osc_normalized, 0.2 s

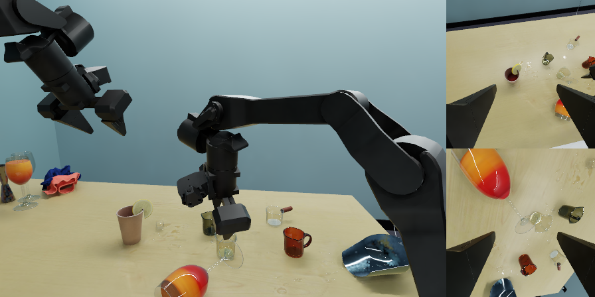R 296 -7 159, 30 5 -95, 89 33 30, 85. L 314 248 345, 62 -14 -77, -22 -98 0, 86. Camera -176 -57 413, 97 10 -20, 10 -100 0

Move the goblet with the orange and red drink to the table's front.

[-0.204, 0.198, -0.129, -0.198, 0.048, 0.396, -0.99, 0.000, 0.000, 0.000, 0.000, 0.000, 0.000, -1.00]
